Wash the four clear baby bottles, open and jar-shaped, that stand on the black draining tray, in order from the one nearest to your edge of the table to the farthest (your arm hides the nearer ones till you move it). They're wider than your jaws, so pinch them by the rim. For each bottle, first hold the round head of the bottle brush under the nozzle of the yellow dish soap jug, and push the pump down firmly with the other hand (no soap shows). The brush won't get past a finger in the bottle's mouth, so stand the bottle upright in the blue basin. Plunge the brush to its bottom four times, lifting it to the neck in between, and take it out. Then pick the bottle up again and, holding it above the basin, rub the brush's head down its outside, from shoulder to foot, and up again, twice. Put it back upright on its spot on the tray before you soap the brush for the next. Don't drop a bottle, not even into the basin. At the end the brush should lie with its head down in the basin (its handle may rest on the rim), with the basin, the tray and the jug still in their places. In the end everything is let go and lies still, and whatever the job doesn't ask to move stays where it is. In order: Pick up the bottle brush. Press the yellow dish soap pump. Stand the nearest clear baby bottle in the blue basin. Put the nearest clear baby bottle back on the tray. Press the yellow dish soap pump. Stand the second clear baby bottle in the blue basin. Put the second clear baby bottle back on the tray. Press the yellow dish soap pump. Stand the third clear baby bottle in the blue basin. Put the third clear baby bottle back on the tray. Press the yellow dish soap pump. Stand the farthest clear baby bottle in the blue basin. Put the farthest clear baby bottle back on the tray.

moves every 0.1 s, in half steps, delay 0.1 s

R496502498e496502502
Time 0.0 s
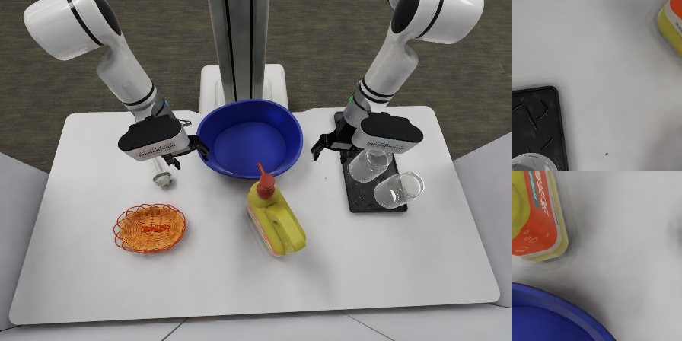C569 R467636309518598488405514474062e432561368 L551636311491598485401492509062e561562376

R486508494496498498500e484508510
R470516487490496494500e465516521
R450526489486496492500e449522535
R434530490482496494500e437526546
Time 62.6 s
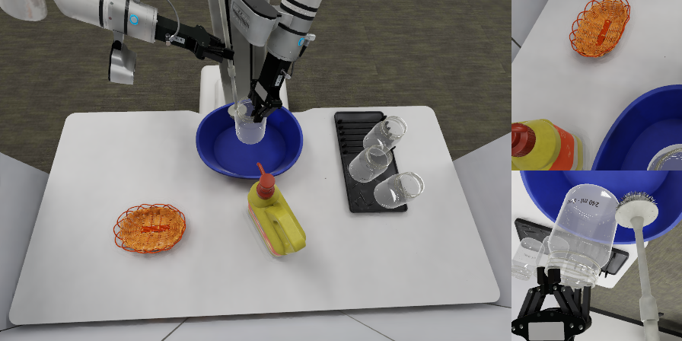C569 R493597354590544507480526594016e390556393 L505614325471589464456521587006e575556375

R500506500
R500484500
R498472498
R498472498
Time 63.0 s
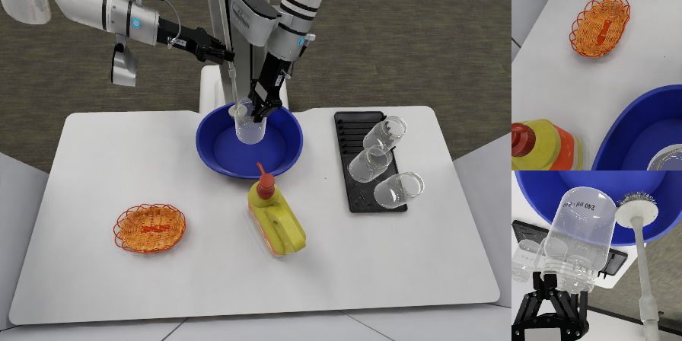C569 R493596355590544507480525595016e390556393 L505614325471589464456521587006e575556375

R498472498
R498472496
R498472496
R500472496
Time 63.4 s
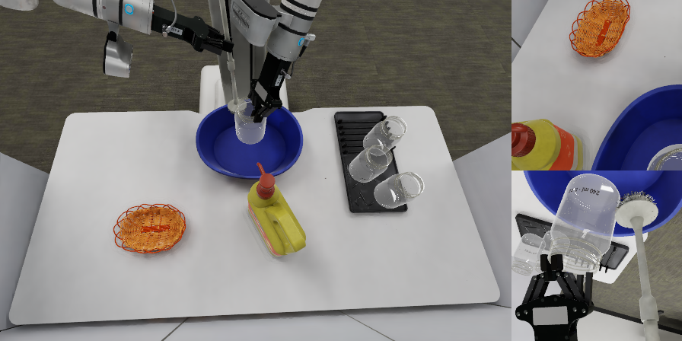C569 R493590355590544507480525595016e388553392 L505614325471589464456521587006e575556375

R500472496
R500470496
R500470496
R500470496
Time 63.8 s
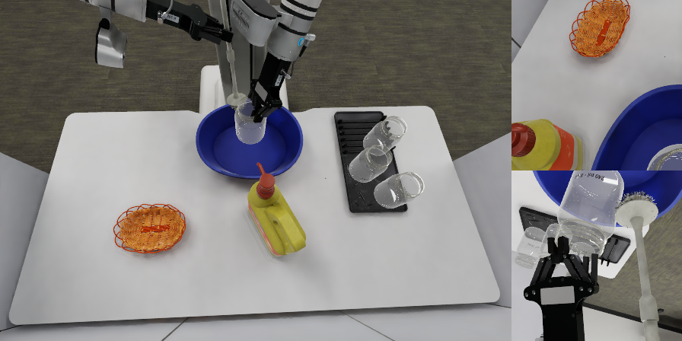C569 R493584354590544508480525595016e387550391 L505614325471589464456521587006e575556375

R498472496
R498472496
R496474504
R494476512
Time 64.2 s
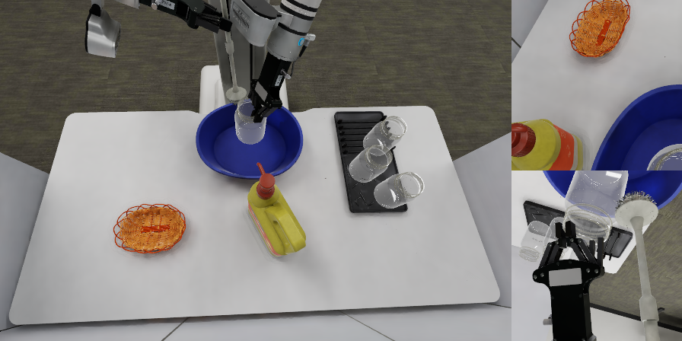C569 R493578355590544508480525595016e385548390 L505614325471589464456521587006e575556375

R492480514
R490480512
R490478512
R490480512
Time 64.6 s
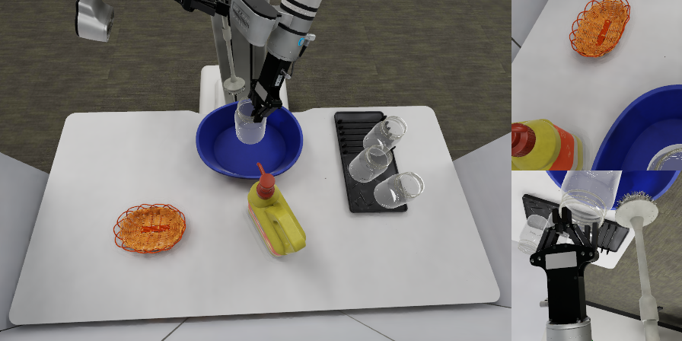C569 R492573358590544508480525595016e383545391 L505614325471589464456521587006e575556375

R492490506
R496498500
hold
hold
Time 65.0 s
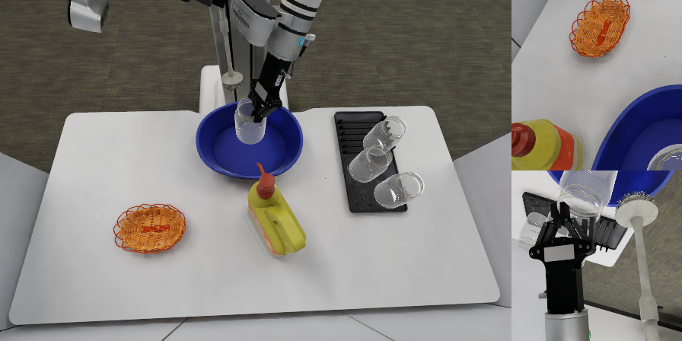C569 R491572359590544507480525595016e382544392 L505614325471589464456521587006e575557375

hold
L502500498e500502502
L512500496502498502494e504508510
L530500493504494504494e511516524
L550502491504492506494e517522536
L566504490506490506494e519528549
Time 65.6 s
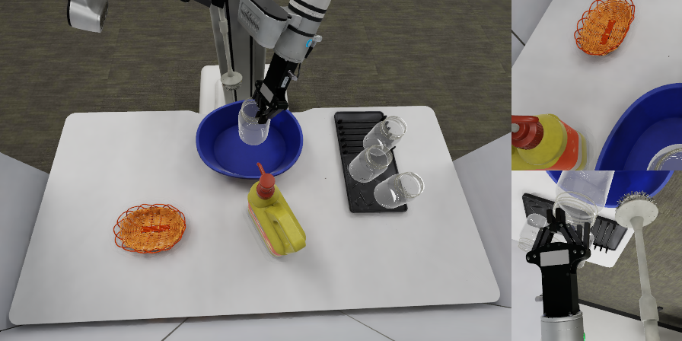C569 R491572359590544507480525595016e382544392 L510613323469588464453519586006e577559380

L584506492506488506494e518530559
L602512499504486508494e520532571
L620516507504484506494e520530581
L636520520504482504494e514528582
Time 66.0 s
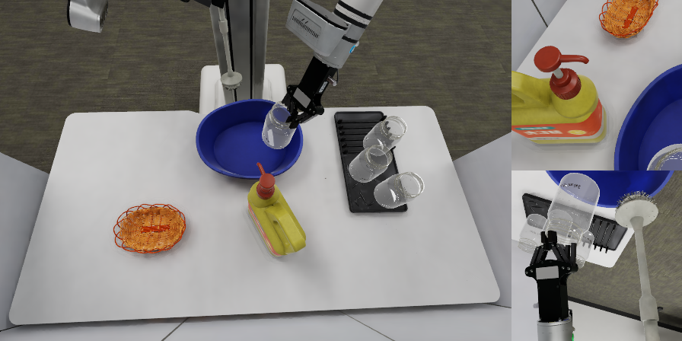C569 R491572359590544507480525595016e382544392 L531614321468587462445516582006e581565393

L643522532502482502494e510524586
L651526548502480500494e506520588
L650526560502480498494e502514586
L642524572502482496494e498510580
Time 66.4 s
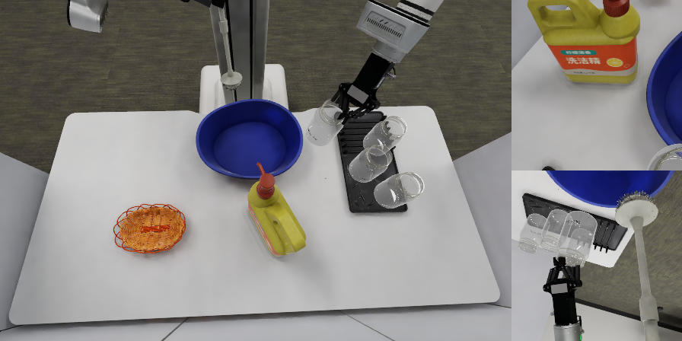C569 R491572359590544507480525595016e382544392 L562617328474587458436517575006e582569409

L628520577502484494494e494506574
L612518579502484492494e492502566
L590512572502488494494e491500554
L565508558502490496494e493500540
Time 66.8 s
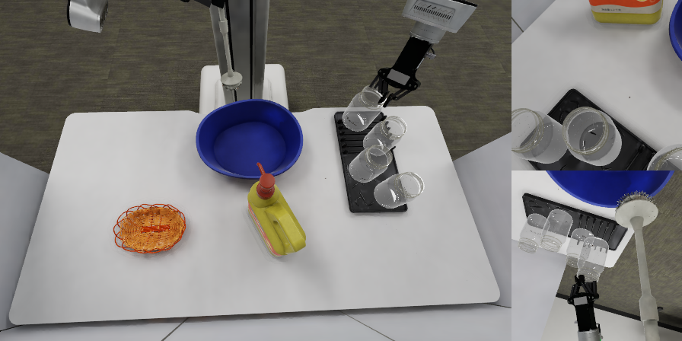C569 R491572359590544507480525595016e382544392 L586620343483588456430521568006e581570421

L535506537502494496494e495500524
L512502516e496500510
L504500504
hold
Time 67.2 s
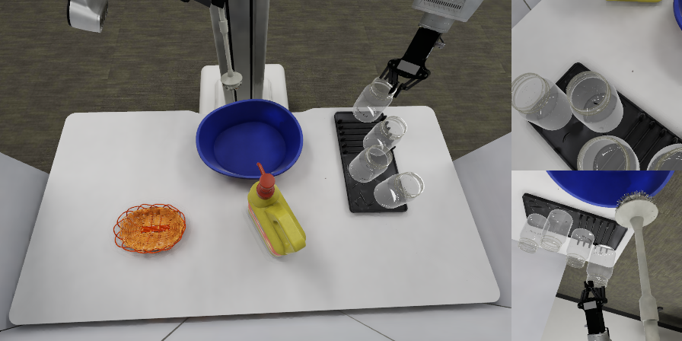C569 R491572359590544507480525595016e382544392 L590621347485589456429521567006e580570426

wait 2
R500506494498500498490 L502512502
R500514486494502494490 L500522502
R502518484494502494490 L498528502
R502518484496502494490 L500528500
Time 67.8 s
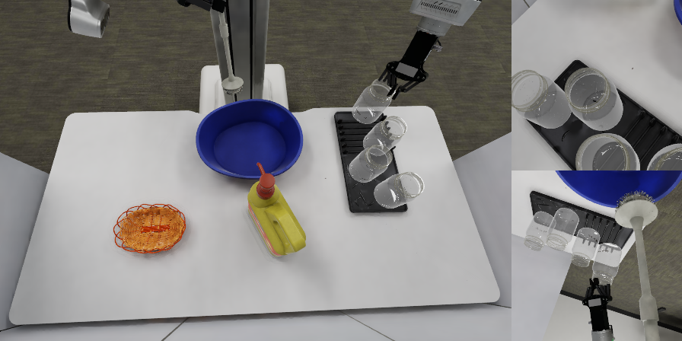C569 R491574356591542505481530594016e383546393 L590624347485589456429521567006e579570426

R502516482494502494490 L500528500
R500518484496502494490 L500528502
R502518486496502494490 L500528502e500498512
R502518486494502494490 L500528502e502496514
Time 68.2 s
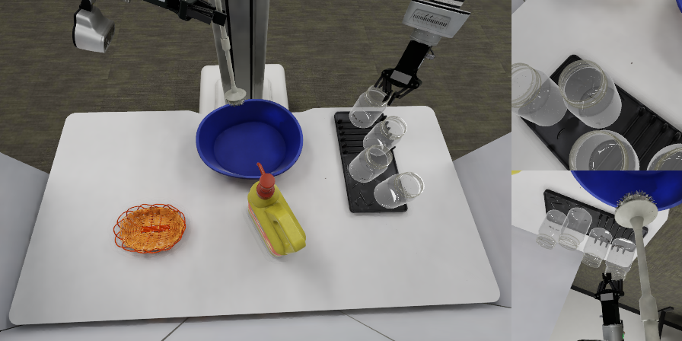C569 R491577352592538502483535592016e385550394 L590630347485589456429521567006e577571427

R502518484494502492490 L504526502
R500518484496502492490 L502526502
R502516486496502494490 L500522502
R502516486496502494490 L498518500
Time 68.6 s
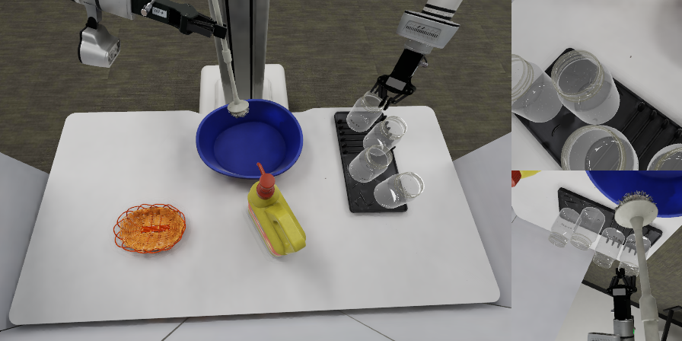C569 R491580348594534499486541590016e388555396 L590635347485589456429521567006e577571428

R502516484494502494490 L500510500
R502516486494502492490 Le512492510
R502516486496502492490 L500502502500500502521e514492510
R502516486496502494490 L502502506502500500521
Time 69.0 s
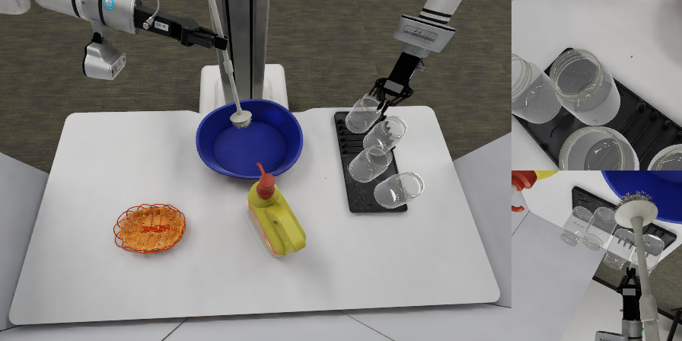C569 R491583345595530496489546588016e391558396 L590636347485588456429521567009e577570429

R502516484494502494490 L502502504502500500516
R504516484494502492490
R504514484496502492490
R504514486496502492490
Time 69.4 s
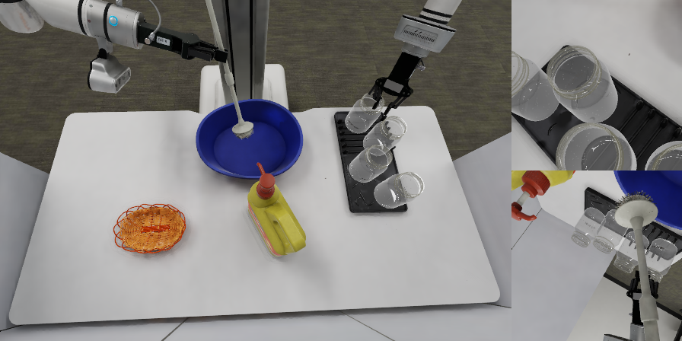C569 R492587341596526493492551586016e395561396 L590636347485589457429521567025e578570429

R504514486494500492490 L500488500e514492508
R504514486494500494490 L500478500e518490510
R504512484494502494490 L504472500
R504512484494502492490 L500474500
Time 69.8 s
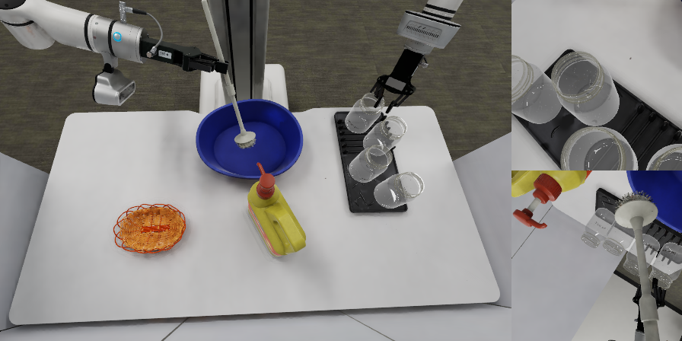C569 R492590337597522491495556583016e398564395 L590632347485589456428520567025e580569430

R506514486494500492490 L494476496
R506512486494500492490 L488476492
R506512484494500492490 L486478490
R506514484496500492490 L488480490
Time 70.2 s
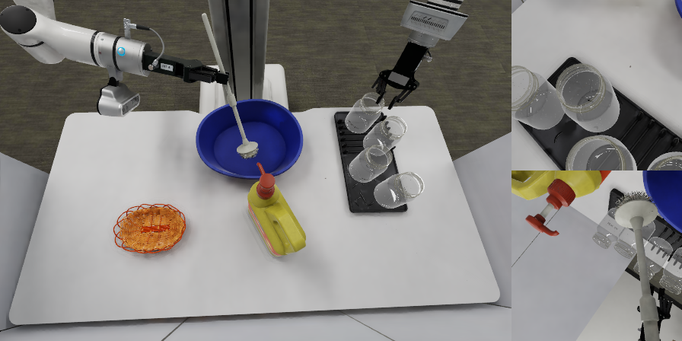C569 R492593333598516489499561579016e402566393 L588627346485589456428520567025e582568429

R506512486494500492490 L488480490
R506510486494502494490 L488480490
R506506492 L492488494
R504502492498500494490 L494488496
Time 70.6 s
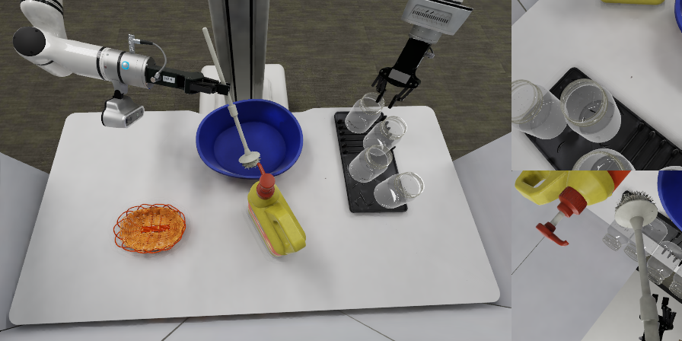C569 R492596330598513487502564577016e406567390 L586624344485589456428521567025e583568427

R504500488494500494490 L492486496
R506500490496500494490 L492486492
R508492488 L492486492
R508484484 L490482492
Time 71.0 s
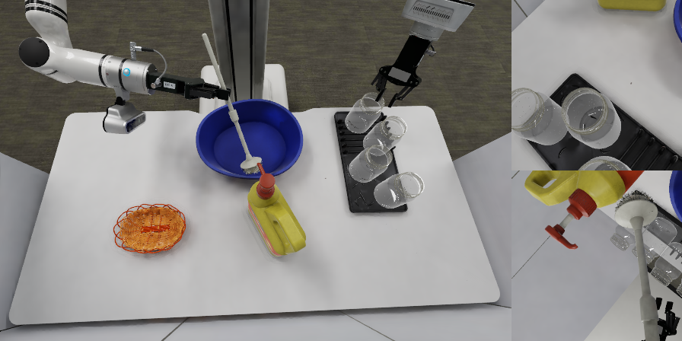C569 R493596327599509487504566575016e408567387 L584621343485589456428520567025e583568425

R508478482 L488478490
R504478482 L488478490
R502478482 L488478490498500498474
R504478484 L488478490500500498474
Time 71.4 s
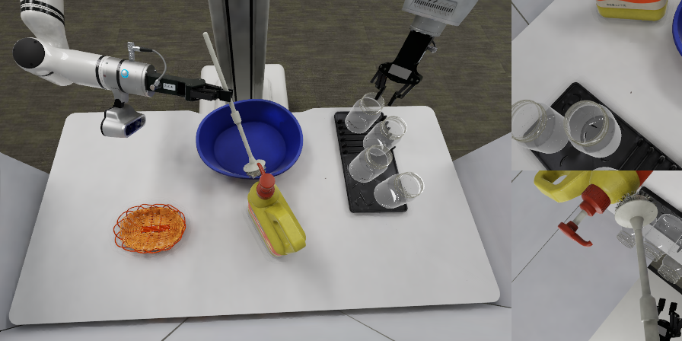C569 R494591324599509487504565576016e409566384 L581616341485589456428521567014e585568422

R502486490 L492488494500500500486
R500494498 L498496496
hold
hold
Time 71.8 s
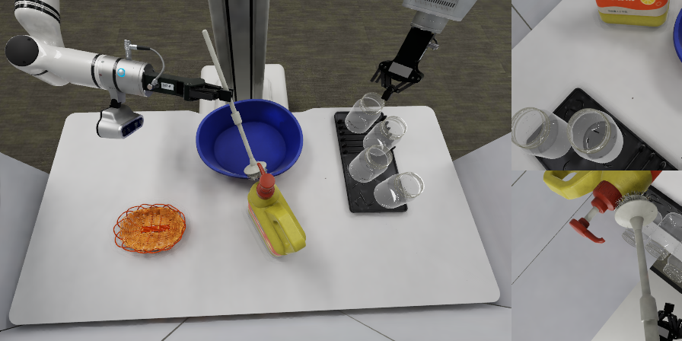C569 R494590322599509487504566575016e408565383 L580615340485589456428521567000e585568420

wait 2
L496500496e500500496
L486500482500496504500e498502482
L473500459500492508500e495504464
L458498441500490512500e491506446
L442494426500488514500e486504434
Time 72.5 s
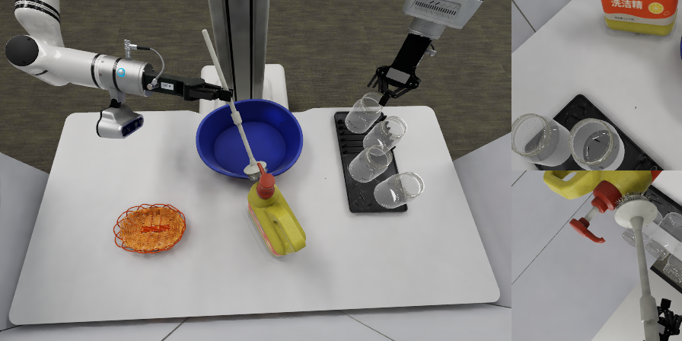C569 R494590322599509487504566575016e408565383 L576615333483588455423516562000e584568414

L426490414500486514500e480502421
L414484408502486514500e474498413
L402480405502486514500e466492407
L392474407500486512500e458488409
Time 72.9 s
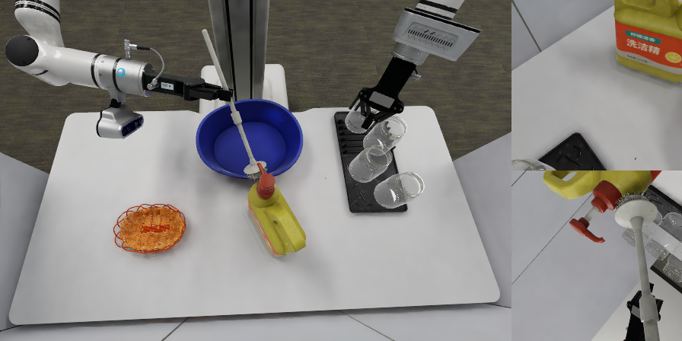C569 R494590322599509487504566575016e408565383 L560613315479587455414506551000e578568398

L384468413500488512500e450482411
L382464419500488508500e446476413
L382460427498488506500e442470420
L386456435496490504500e442468430
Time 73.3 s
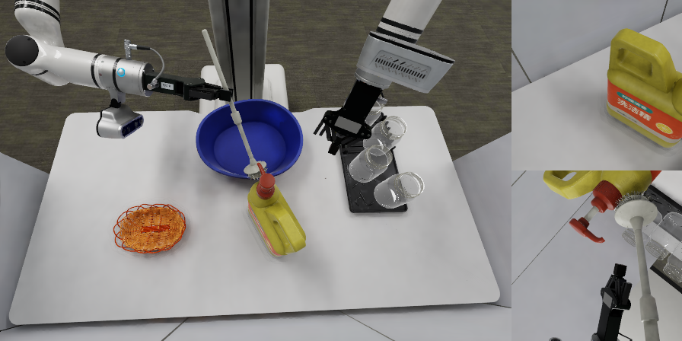C569 R494590322599509487504566575016e408565383 L537607299478585453409499541000e569564381

L393456445494490502500e442466438
L401456455494492500500e443468451
L415460466494494500500e449470461
L431464472492494500500e459474471
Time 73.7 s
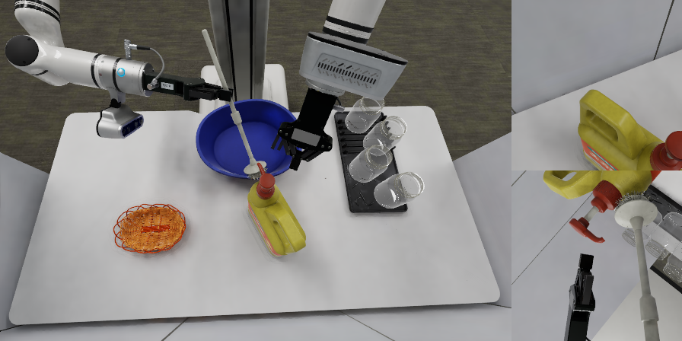C569 R494590323599509487504566575016e408565383 L517599290481584448406499533000e558558371

L448472481494496500500e468482481
L468482489e480488489
L486492496e492496496
hold
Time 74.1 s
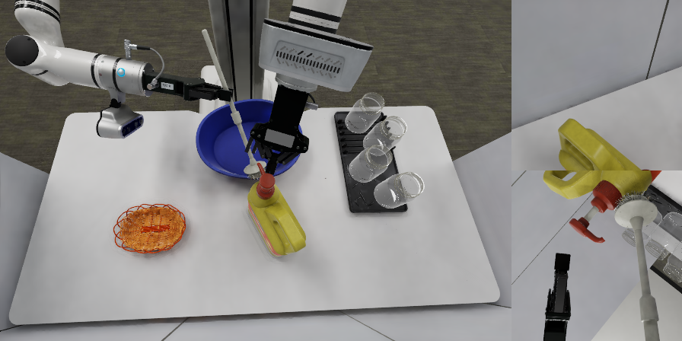C569 R494590323599509487504566575016e408565383 L510595287482582446405500532000e553555367

hold
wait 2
L500512496
L498522492
L498528492
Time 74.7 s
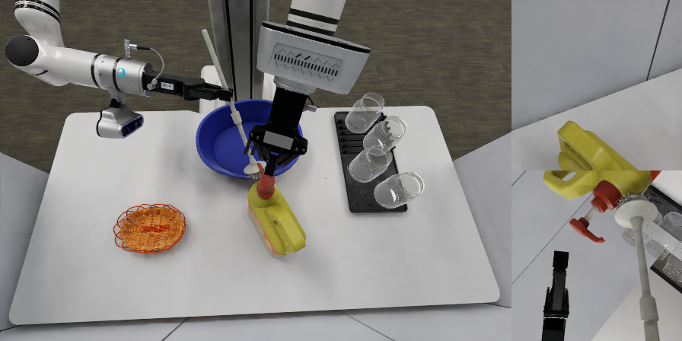C569 R494590323599509487504566575016e408565383 L510597286482582446405500531000e553554367

L496528492e518498498
L498528492e522496497
L504524490
L506524498
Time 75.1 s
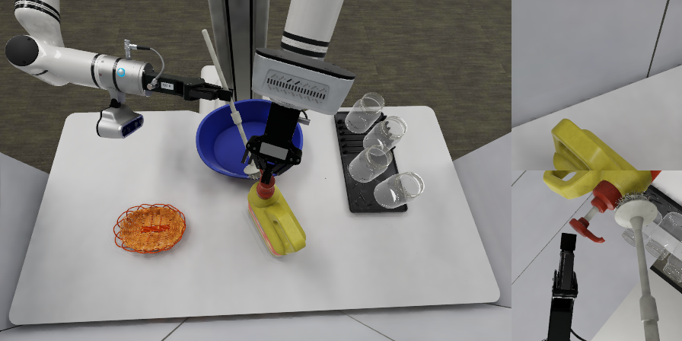C569 R494590323599509487504566575016e408565383 L509602284482582446405500531000e555555367

L504526506
L504530510e520504505
L506534512e524500503
L506534512
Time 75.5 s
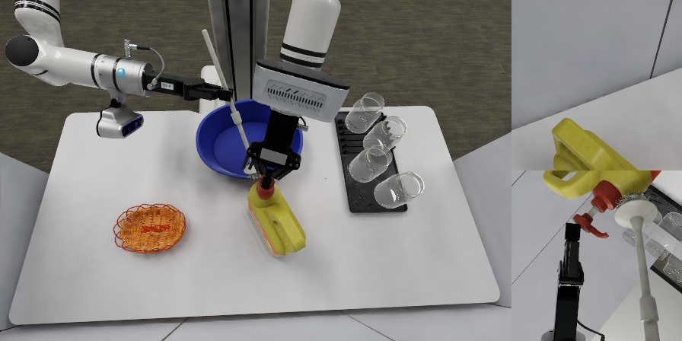C569 R494590323599509487504566575016e408565383 L509605284482581444405500532000e557556368

L508536514
L508528514
L508522514
L506520514
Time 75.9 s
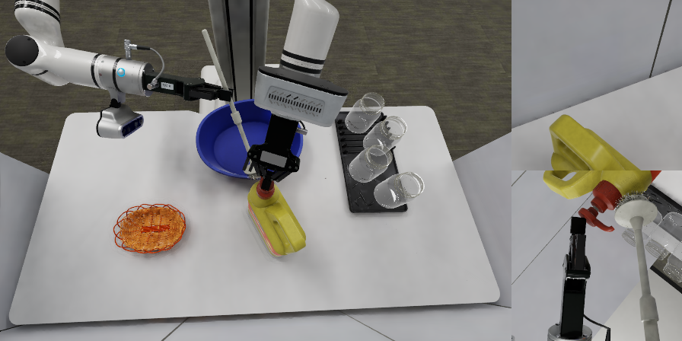C569 R494590323599509487504566575016e408565383 L509607284481580444405500532000e558556369

L506520514
L506520514
L506520514
L506508512e510490492
L506496510e512484486
L504488508
L504486506
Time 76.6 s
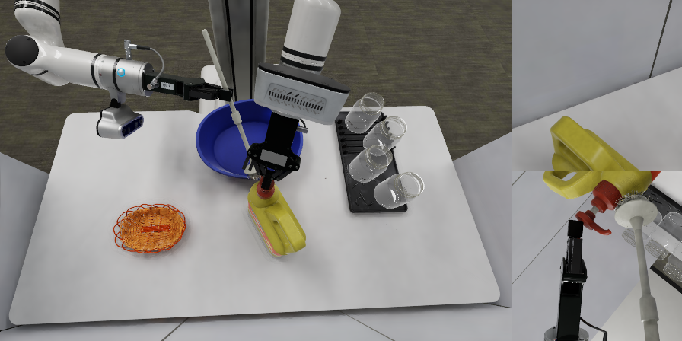C569 R494590323599509487504566575016e408565383 L509605284481581444405500532000e559554367

L506484506
L508482508
L514484510502498498527
L516478506498498500527e526488495
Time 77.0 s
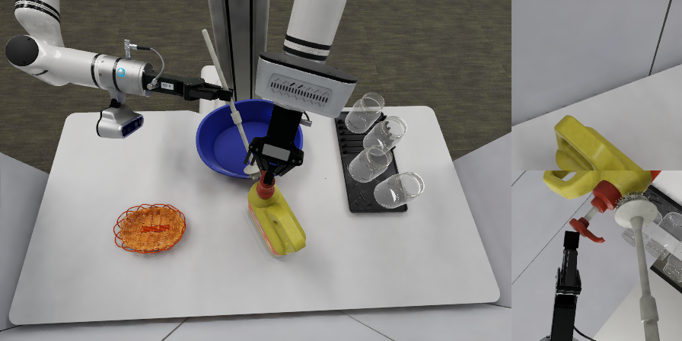C569 R494590323599509487504566575016e408565383 L510601285482582446405500531006e560552365

L512486504498500500520e522490497
L510496500
L504502502
hold
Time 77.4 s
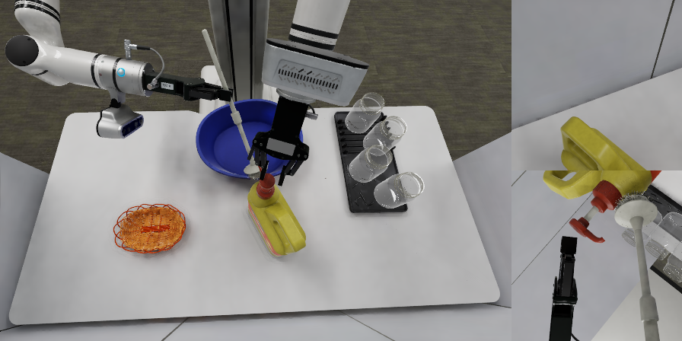C569 R494590323599509487504566575016e408565383 L512600286482582445405500531025e562551365

hold
hold
L510500500500498500500e506498500
L534502497500492498500e520496503
L568508496500482498500e542494505
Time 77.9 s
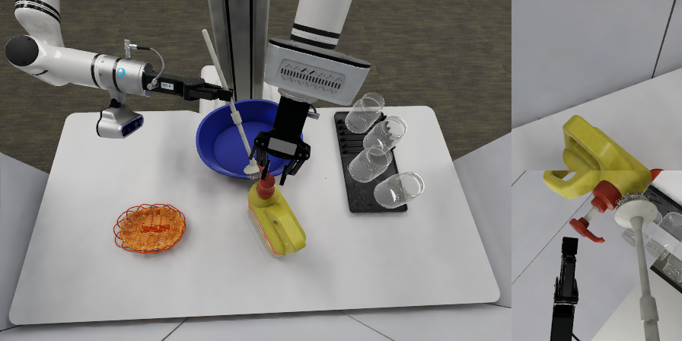C569 R494590323599509487504566575016e408565383 L514600286484582445404500529025e566550366

L602514503498474496500e562492514
L628520511498470494500e579488522
L647528526500466492500e589484530
L661538546502464492500e595478540
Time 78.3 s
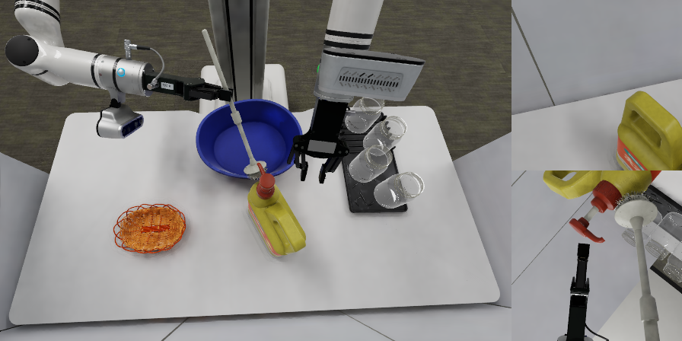C569 R494590323599509487504566575016e408565383 L538604288499582442400503507025e579548370

L668546570506462490500e597472551
L670552592510462490500e593466556
L665554614512462488500e586460562
L657552632516464488500e576456564
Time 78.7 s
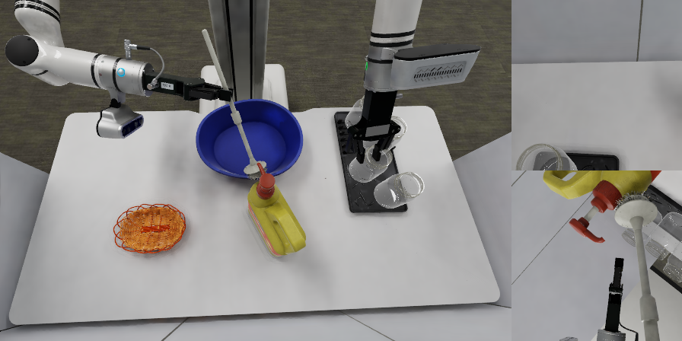C569 R494590323599509487504566575016e408565383 L570615307519585450403510480025e596541380

L640544638516466490500e564454562
L621536635516468492500e553456557
L595526623514474492500e539462547
L570516596512480494500e527470535
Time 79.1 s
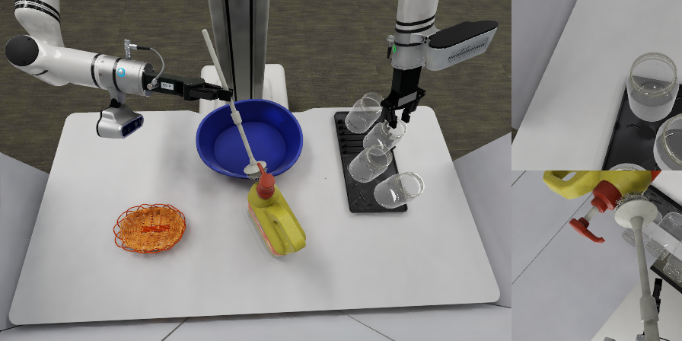C569 R494590323599509487504566575016e408565383 L595623335533588466410518459025e607534391

L541508557508488496500e515480522
L517502522e506492508
L502500504
hold
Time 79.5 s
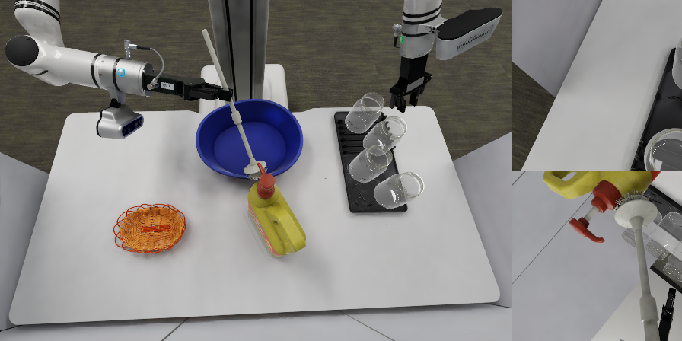C569 R494590323599509487504566575016e408565383 L600624342536589471413521456025e610531394

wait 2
R498500502504500502490 L502506492
R496500506508502504490 L506510484
R492504504508502506490 L506514482
R492504506510502504490 L504514482
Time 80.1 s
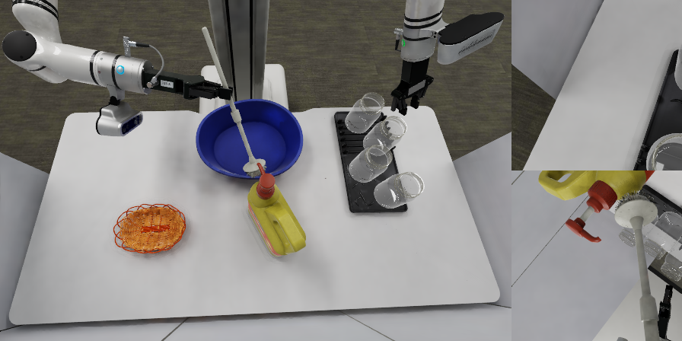C569 R494590324599511487503562578016e407565385 L602626340537588471413522455025e609531393

R492502506510502504490 L504516484
R492502508510502506490 L504518484
R492502506510502506490 L502522490
R492502506508502504490 L498524492
